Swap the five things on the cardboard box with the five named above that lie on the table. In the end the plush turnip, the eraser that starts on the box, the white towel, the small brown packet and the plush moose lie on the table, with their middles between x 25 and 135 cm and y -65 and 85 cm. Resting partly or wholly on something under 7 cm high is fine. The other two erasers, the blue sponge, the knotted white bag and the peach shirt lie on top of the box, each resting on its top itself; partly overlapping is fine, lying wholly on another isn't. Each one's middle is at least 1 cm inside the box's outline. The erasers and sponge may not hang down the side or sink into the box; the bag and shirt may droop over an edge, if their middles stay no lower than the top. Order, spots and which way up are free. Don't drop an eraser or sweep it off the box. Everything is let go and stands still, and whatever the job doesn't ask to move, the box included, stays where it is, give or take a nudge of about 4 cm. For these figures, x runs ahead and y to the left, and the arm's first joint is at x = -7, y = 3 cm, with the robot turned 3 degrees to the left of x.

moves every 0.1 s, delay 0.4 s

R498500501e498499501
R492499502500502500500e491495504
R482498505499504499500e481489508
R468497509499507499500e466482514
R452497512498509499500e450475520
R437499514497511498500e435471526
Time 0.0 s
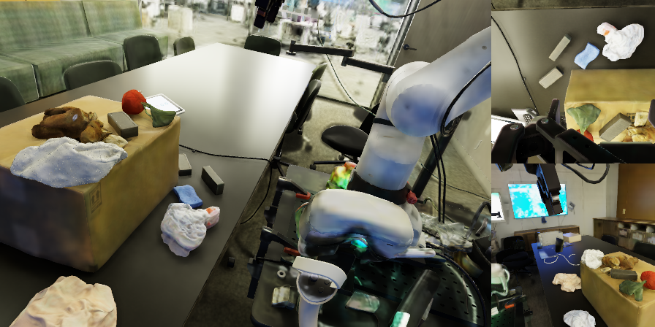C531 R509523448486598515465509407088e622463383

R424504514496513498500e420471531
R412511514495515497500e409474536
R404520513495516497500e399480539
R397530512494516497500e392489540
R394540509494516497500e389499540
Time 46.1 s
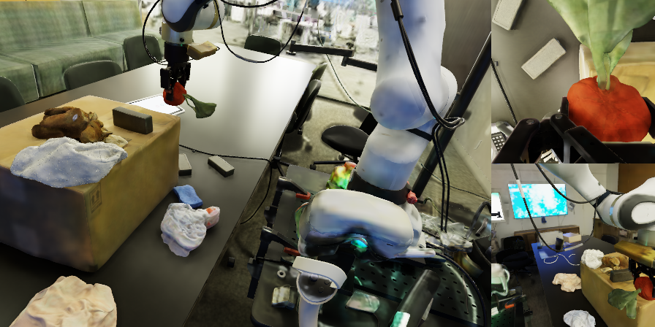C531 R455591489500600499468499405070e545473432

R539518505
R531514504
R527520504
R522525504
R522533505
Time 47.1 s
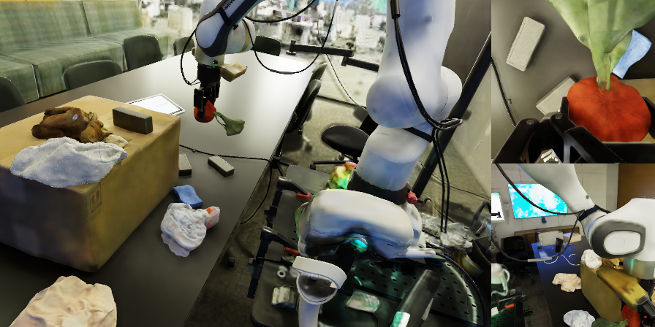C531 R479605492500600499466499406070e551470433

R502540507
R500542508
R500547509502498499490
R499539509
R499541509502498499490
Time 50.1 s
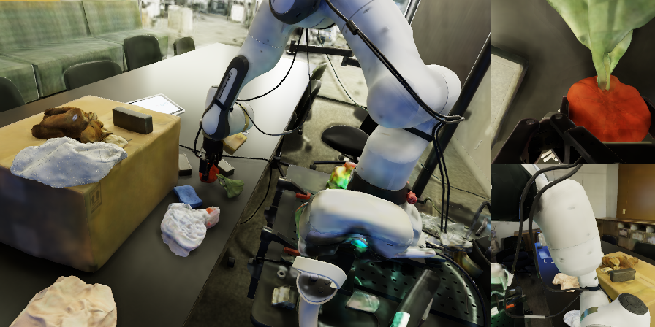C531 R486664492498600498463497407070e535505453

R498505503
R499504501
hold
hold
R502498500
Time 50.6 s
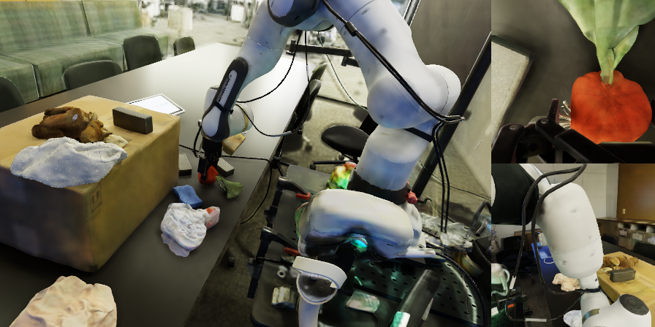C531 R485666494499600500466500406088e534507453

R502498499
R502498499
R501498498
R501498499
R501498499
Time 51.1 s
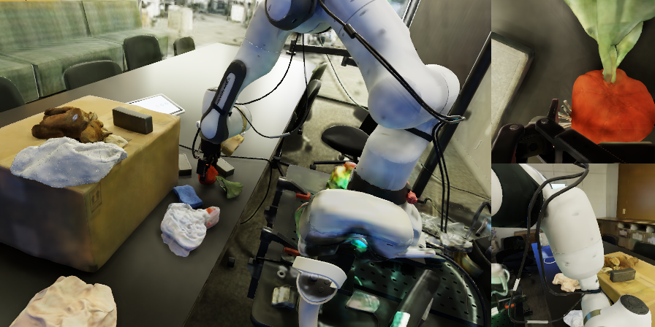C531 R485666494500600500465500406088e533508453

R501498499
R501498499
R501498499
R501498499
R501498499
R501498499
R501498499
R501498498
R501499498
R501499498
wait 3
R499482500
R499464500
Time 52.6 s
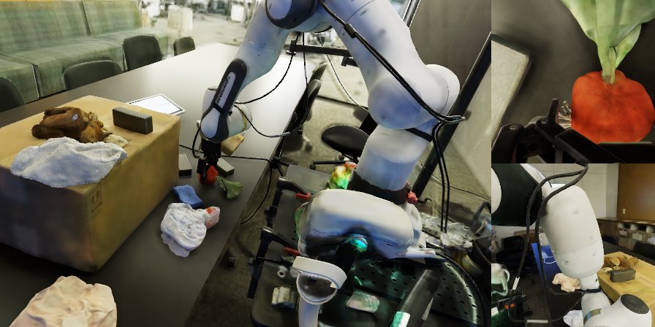C531 R485666494500600500465500406088e533507453

R495453491500506502500
R493448481501511502500
R489462466502517503500
R487477455502521504500
R488490462502517503500
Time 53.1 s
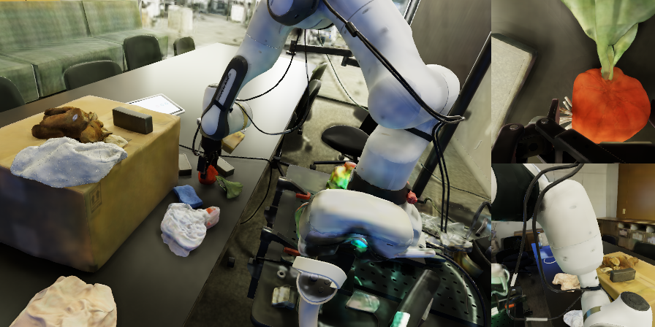C531 R485660495500600501464500407088e534503451

R487500463503517504500
R486505466504519504500
R489505477504516504500
R488507477505516504500
R487508480505516504500
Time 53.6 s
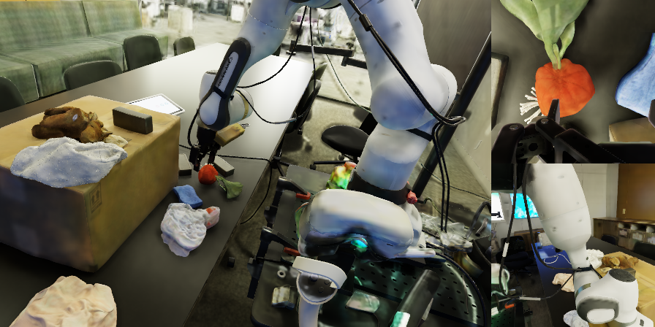C531 R480650481497600501447500415088e533493443

R487510482505516504500
R489509488505512503500
R491511491504510503500
R492512495504509503500
R493513497504509503500
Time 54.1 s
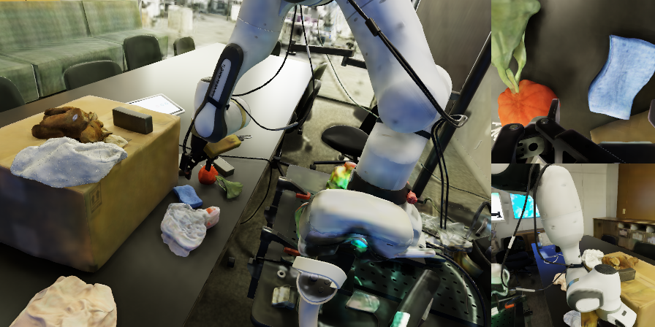C531 R476652470494600504431499428088e527493435

R493513498504508502500
R493513498504507502500
R492512499504506502500
R491512499504506503500
R492512500505506503500
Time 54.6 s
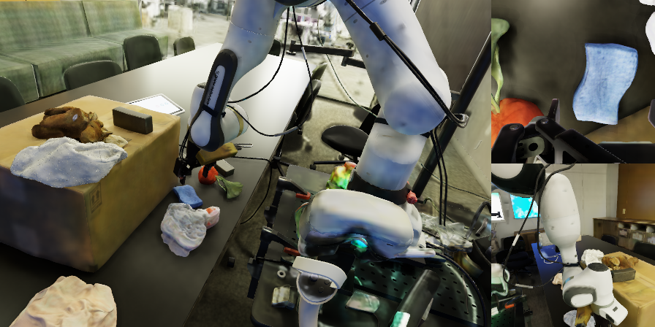C531 R474654465493600506423499436088e523494430

R493510502504505502500
R494509504504503502500
R495507506504502502500
R495506508504502502500
R495506508504501501500
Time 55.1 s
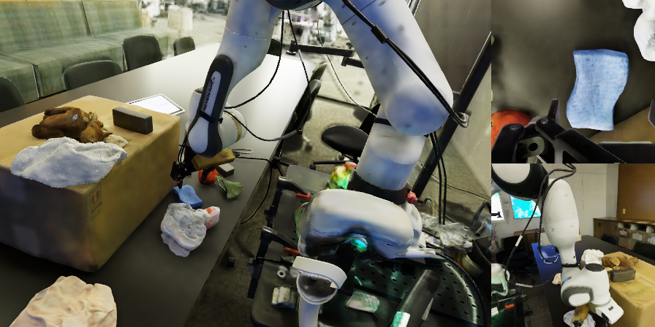C531 R473656462493599508420499440088e521495428

R495506507503501501500
R495506505503500501500
R495506504
R496504504
R498502503
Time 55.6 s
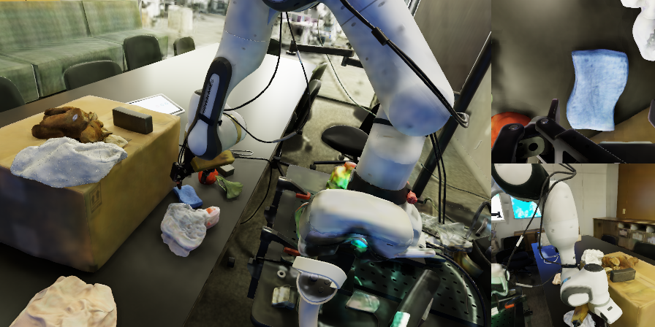C531 R473656462493599509419499441088e520496427

R499500502
hold
hold
hold
hold
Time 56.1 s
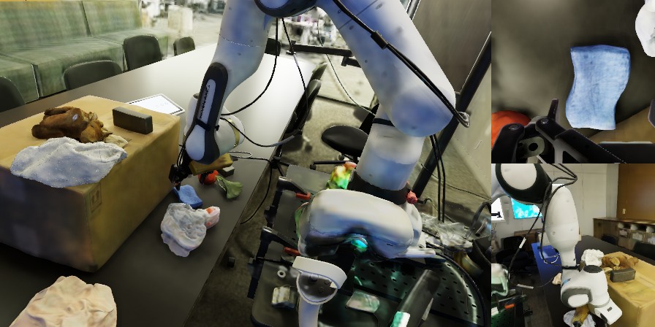C531 R472658463492599512419500442088e519498425

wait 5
R499509500
R497517500499501500500
R495524501
R494523501
R493523502
R493521502
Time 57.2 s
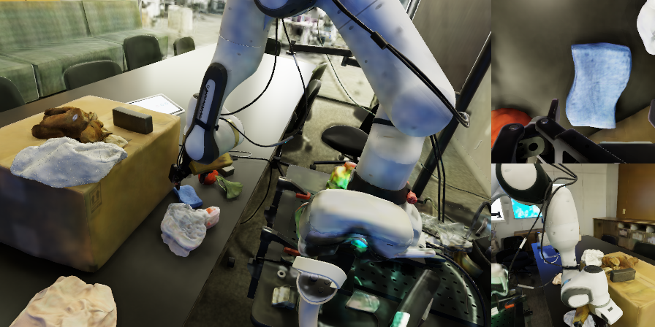C531 R472659464492599512419500441088e518500426

R493519502
R493518501
R493515501
R494514500
R496514500
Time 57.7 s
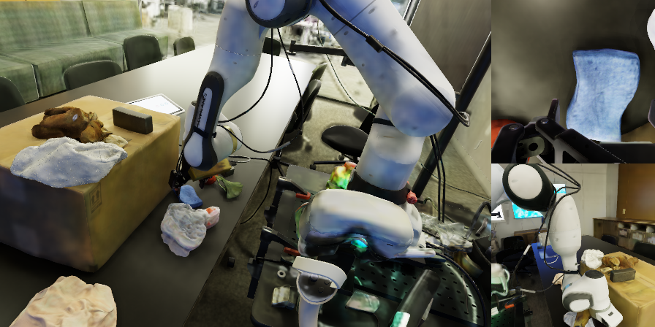C531 R472665464493599511419501441088e516504427

R497514500
R496512500
R496509500
R495507500
R494505500
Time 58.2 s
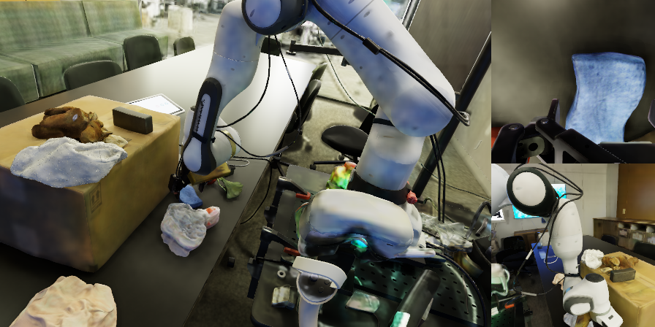C531 R472668464493599511419501441088e515507427

R494504500
R495504500
R496504500
R498504500
R499503500
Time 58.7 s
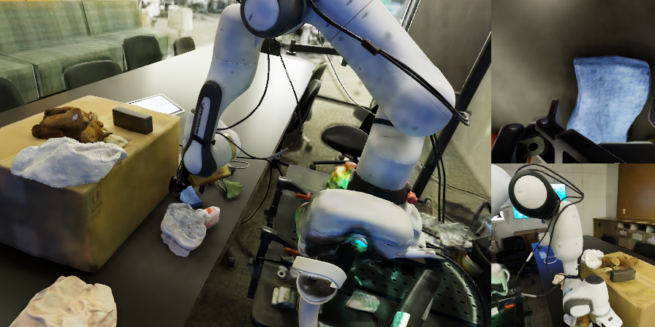C531 R472669464493599511419501441088e515509428

hold
hold
hold
hold
hold
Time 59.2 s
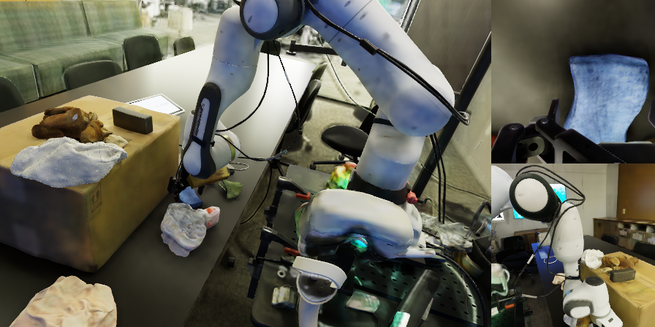C531 R471671464492599511419500441088e515510429

R500499500500501500460
R500499500500501500460
R500499500500500500460
R500499500500500500460
R500499500500500500460
R500499500500500500460
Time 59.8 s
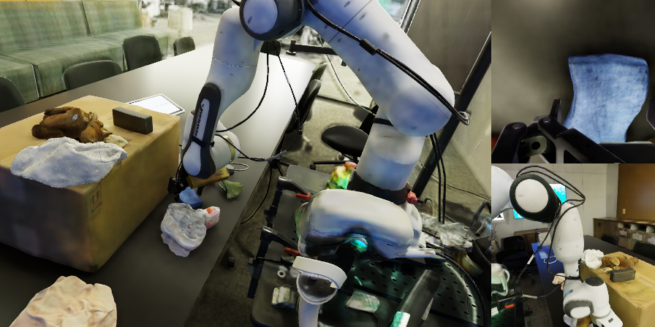C531 R471671464491599511418499442072e515510429

R500499500500500500460
R500499500500500500460
R501499500
R501499500
R501499500
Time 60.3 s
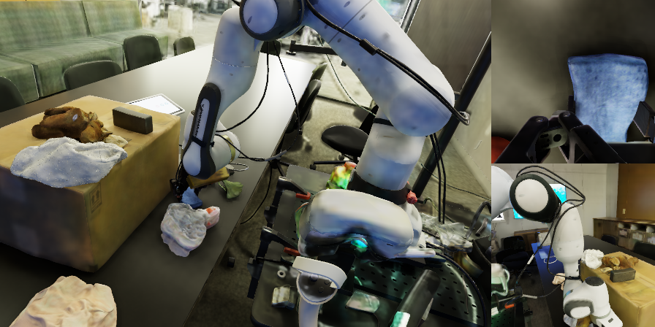C531 R471671464491599511418499442059e515509429

R501499499
R501491499
R502483499
R506468498
R513456496
R518450494
R522447494
R521460495
R519474495499499497490
R516487496499499496490
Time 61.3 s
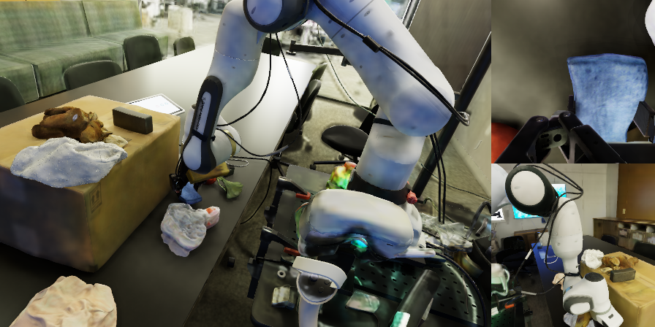C531 R470663464490599512418498443058e517504428

R513495497499499496490
R511498498499499496490
R509498498499499497490
R506498499500499497490
R503497499
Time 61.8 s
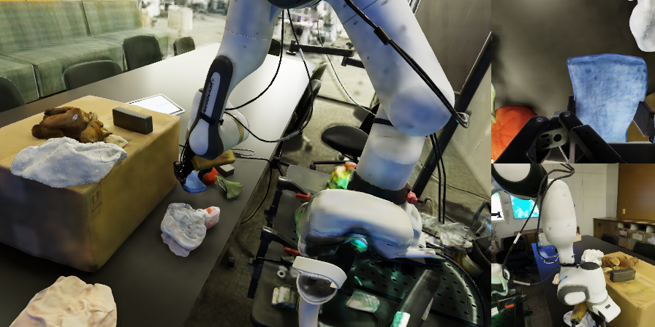C531 R473653463489599512418498443058e521494426

R501497499
R500498499
hold
hold
hold
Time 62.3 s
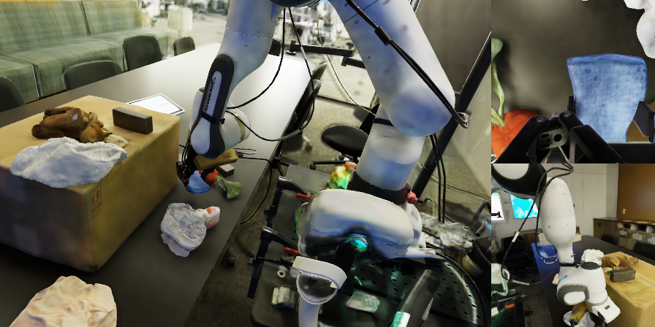C531 R475653463492599511418500443058e521493425

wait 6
R499481500500498501490
R499460500500495501490
R500437500501493502490
R502420499501492502490
R505411497501491501490
R507409495501490501490
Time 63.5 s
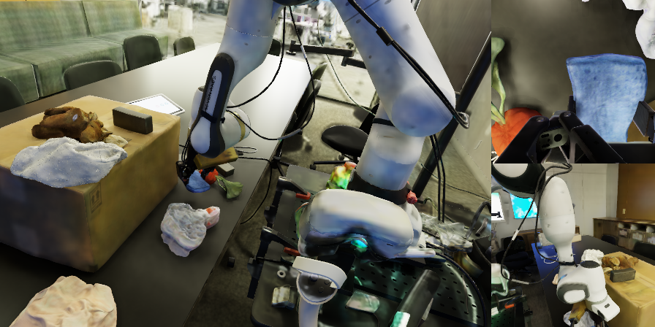C531 R475651463492599512419500442058e524489423

R508410494501490501490
R508412494501490501490
R501415496501490502490
R494417498501490502490
R477425502501490502490
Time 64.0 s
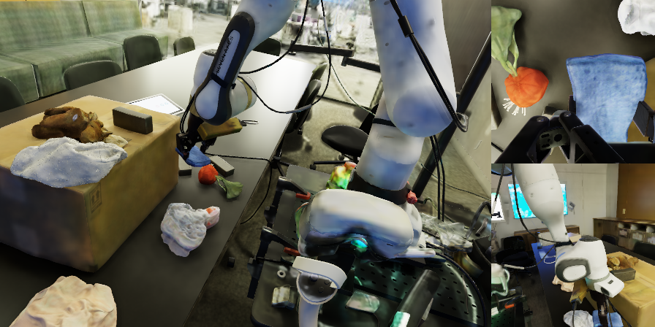C531 R473622464488598513425499434058e538472417

R463434506501490502490
R453453510501491501490
R448470513501492501490
R445484514501493501490
R455495511501494500490
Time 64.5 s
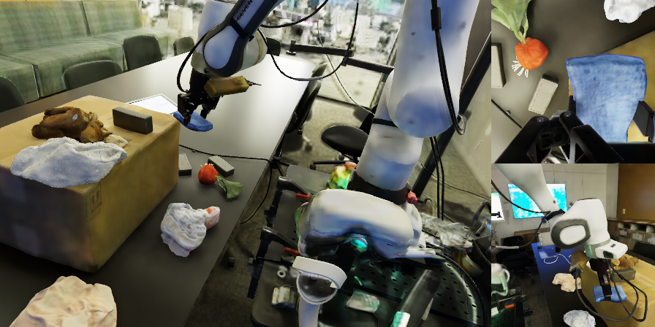C531 R467591465484598512433498426058e555460410

R452503511500494500490
R449506512500494500490
R442506513500494501490
R450505511499495501490
R448506511499495502490
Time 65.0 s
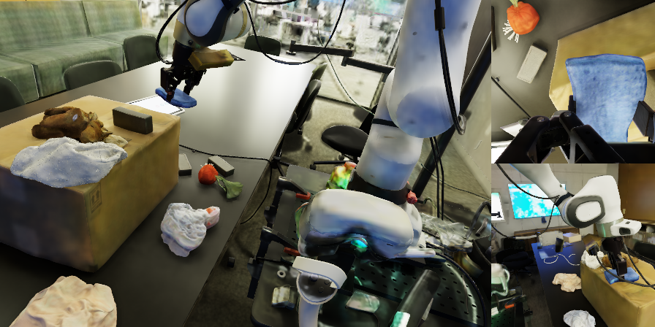C531 R455583468482597513438500421057e554461410

R446506512498495502490
R441505513498494502490
R450505511498495502490
R448506512498495502490
R446507513498495502490
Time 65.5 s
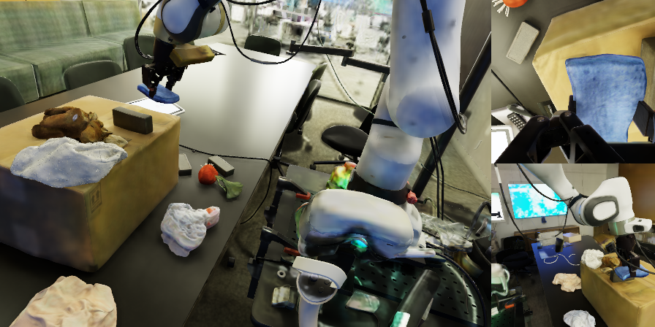C531 R441583472481597515443501418057e544466413

R441506514498494502490
R449506512498495502490
R448509512497495503490
R446511512497495503490
R441512513497494503490
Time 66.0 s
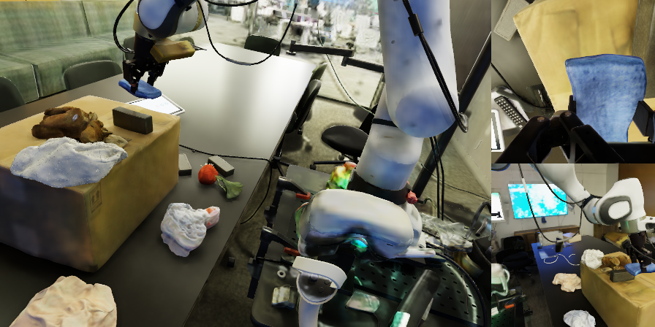C531 R426583476480597515448502415057e536474416

R449511511497495503490
R449518511497495503490
R449524511497494503490
R447529512497494503490
R454526511497495503490
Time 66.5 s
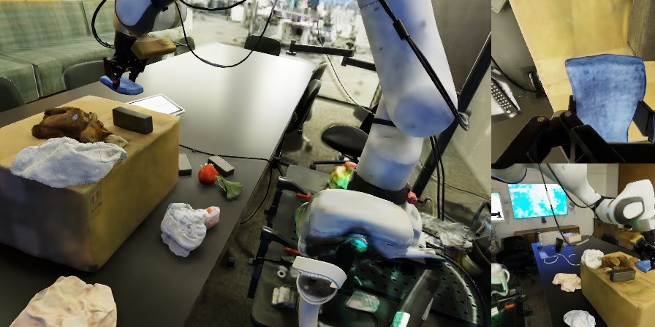C531 R412584479479597515452503412057e527484420

R461529509497496504490
R469529507497497504490
R474528506496498503490
R478526504496498503490
R480522504496498503490
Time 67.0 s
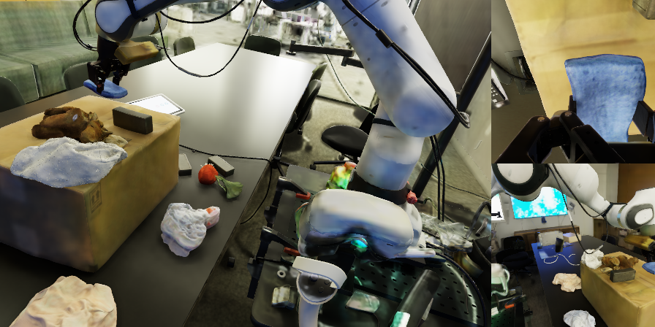C531 R400591482478596514457504410057e519497424

R482518503496498503490
R485513502496499503490
R487512501496499503490
R489512501496499503490
R490513500496499503490
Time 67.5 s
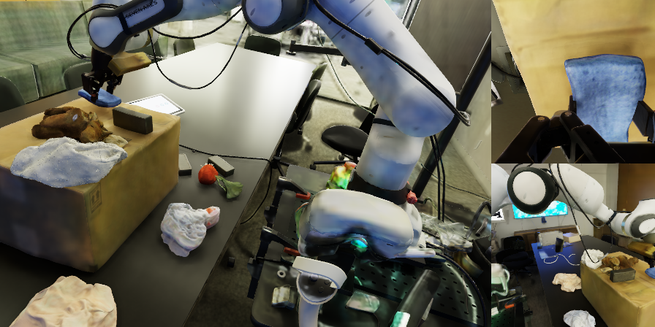C531 R395599484478596514458504409057e515507426

R491514500496499503490
R491513500496499503490
R491510500496499503490
R491507500496499504490
R491506500496499504525
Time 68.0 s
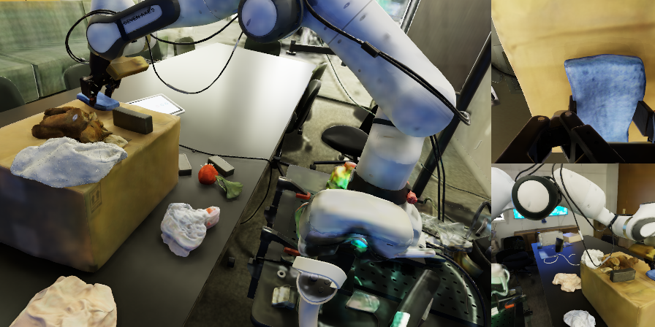C531 R394602484478596514458504409057e514511427

R491505500496499504525
R491505500496499504525
R492505501497499503518
R494504502498500502510
R496502501
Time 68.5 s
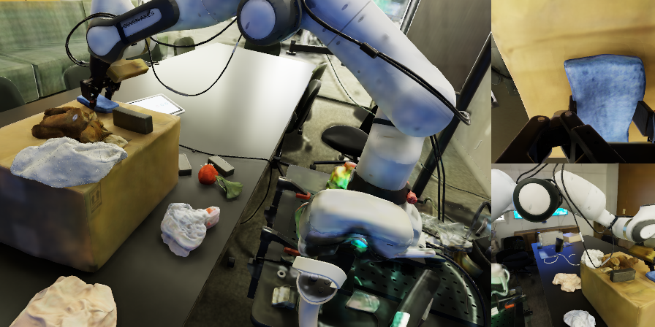C531 R393603484477597513458502409067e513513427

R497501499
R499499498
R500499498
hold
R502499500
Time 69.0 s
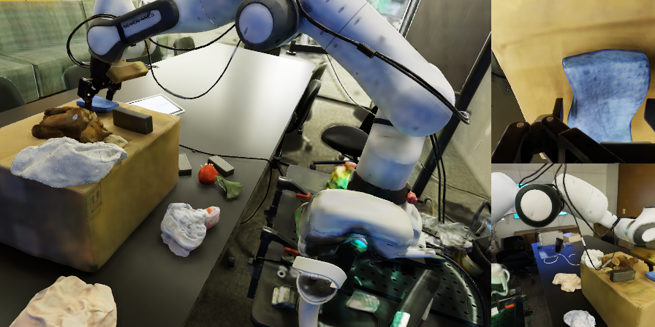C531 R392605484475596511458499409082e513515428

R502499500
R502499500
R502499500
R502500500
R502499500
R502500500
R502500499
R502500500
R502500499
R502500500
R502499500
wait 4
R501481499500500499507
R501463499500499498507
R502445494498498495505
R502434490498498493500
R502447478498497493500
R502465468498497493500
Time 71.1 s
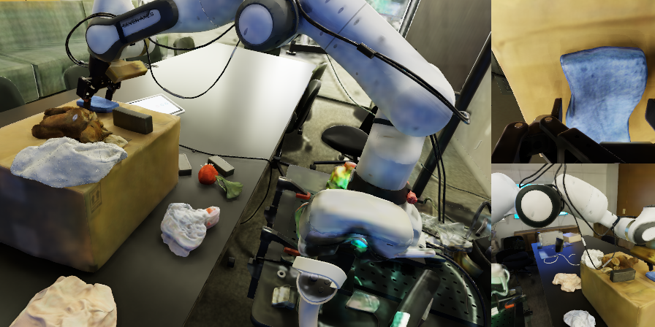C531 R392600484477597510459499409088e514513428

R503484463499497494500
R504496459499498494500
R506500458499499493500
R509500459499499493500
R510498459500499493500
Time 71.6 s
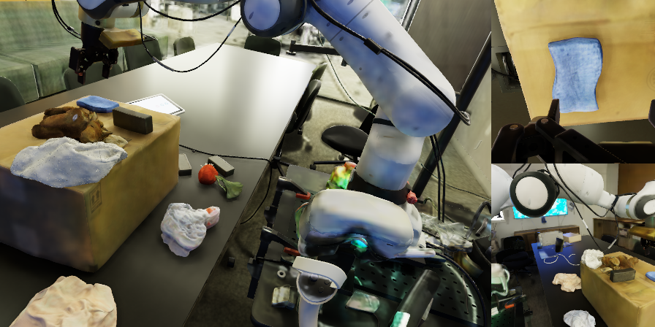C531 R393582474484599505462498407088e514508425

R511497461500499493500
R511497464500499494500
R509497472500500495500
R508498478501500496500
R507499482501500496500
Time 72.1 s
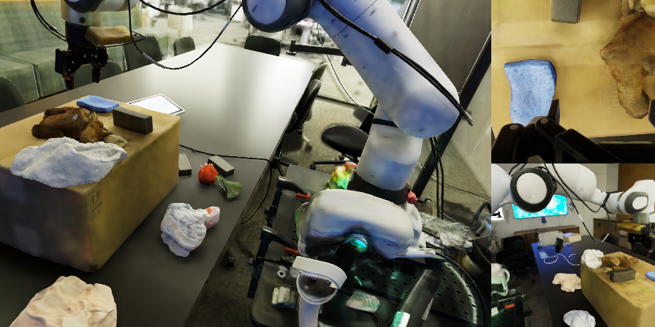C531 R395582457492600501465498406088e514504419

R506500485501500497500
R505501487
R504501490501501498500
R504500491
R503500491501500498500
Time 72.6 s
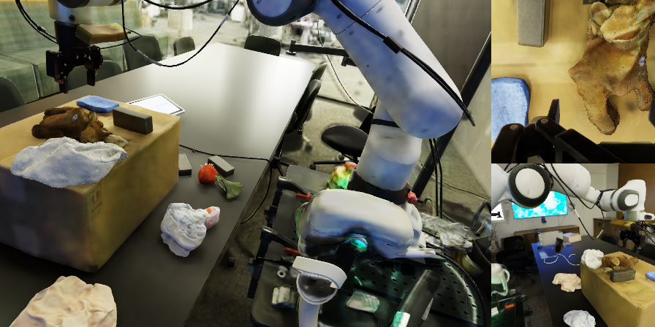C531 R397580447497600500466499406088e514501415

R503500491
R502500492
R502500495
R501500498
hold
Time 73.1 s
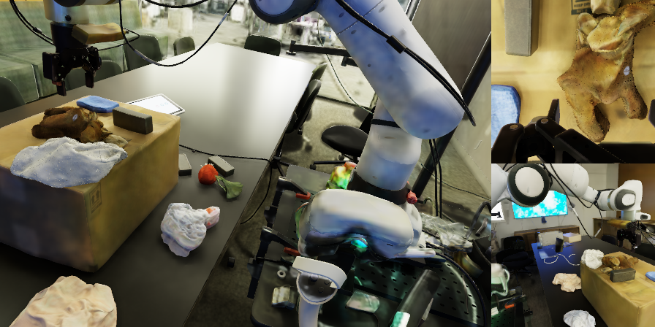C531 R398580442499600499467499406088e514500414

hold
R501501501
R501501501
hold
hold
R499501502
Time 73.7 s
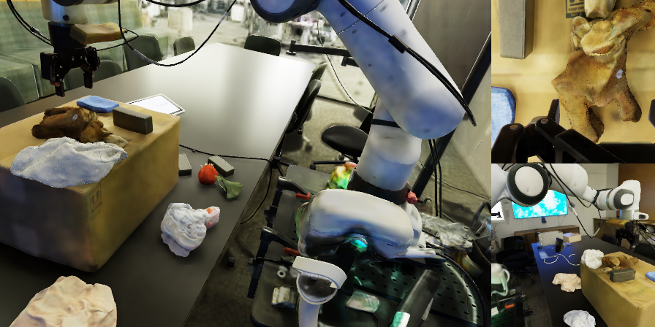C531 R398580441500600499467499406088e514500413

R499501503
R499501502
R498501501
R498500500
R497500499
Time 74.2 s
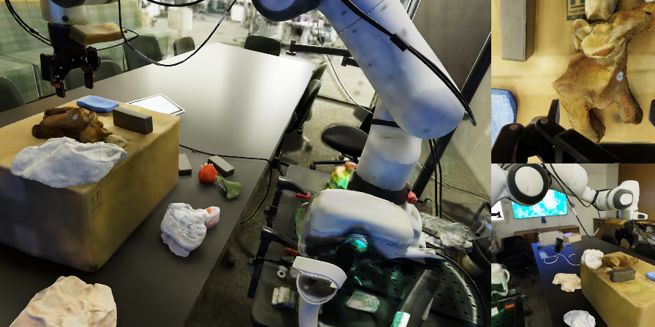C531 R398580441500600500466500406088e514499413

R498500500
hold
hold
hold
hold
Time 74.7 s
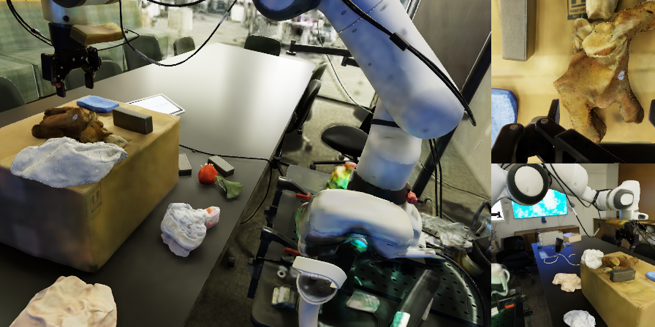C531 R398580441500600500466500406088e514499414

R510509493500503499500
R521518487500506499500
R522518486500506499500
R521526486500506499500
R518532488500506499500
R515533492500505500500
R511536495500504500500
